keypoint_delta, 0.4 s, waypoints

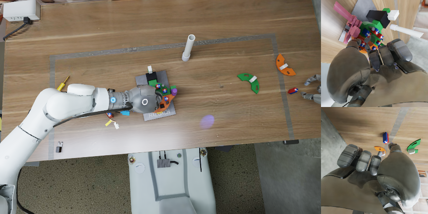R 587 804 202, -22 97 15, -46 3 -89, 31, tips -56 -140 236, -54 -178 234, -27 -142 136, -6 -143 132, 16 -145 128. L -51 776 141, -1 95 31, 97 -7 24, 14, tips -45 157 223, -44 180 225, -21 153 128, -1 156 123, 20 157 118. Camera 888, 0 99 16, 100 0 0

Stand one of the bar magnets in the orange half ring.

R500500500502500504498500496t500500500i500500500 L501508500486502497514500504r500500500
